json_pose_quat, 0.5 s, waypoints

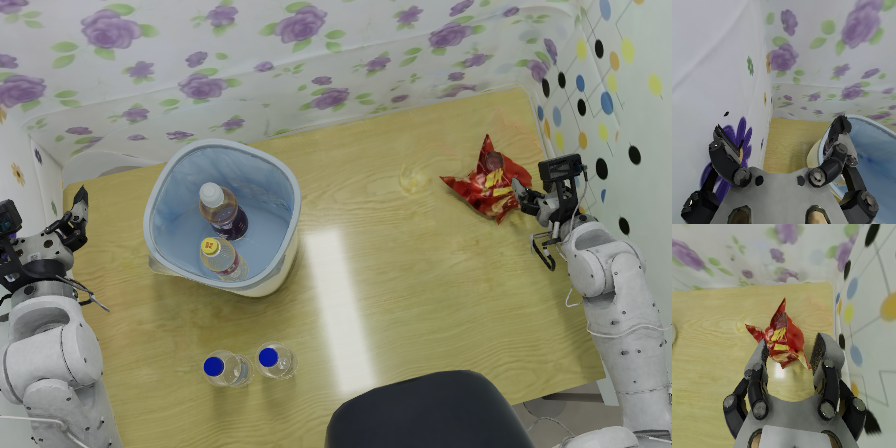R 475 -425 166, 87 7 -49, 2 -99 -10, 63. L 549 375 460, 96 7 -28, 8 -100 1, 120. Camera 197 38 1279, 25 -7 -97, -26 -96 0
{"right": {"position": [0.475, -0.425, 0.166], "rotation": [0.049, -0.863, 0.015, -0.503], "gripper": 0.063}, "left": {"position": [0.549, 0.375, 0.460], "rotation": [0.021, -0.800, -0.033, -0.598], "gripper": 0.120}}

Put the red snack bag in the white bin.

{"right": {"position": [0.472, -0.438, 0.153], "rotation": [0.050, -0.867, 0.010, -0.496], "gripper": 0.062}}
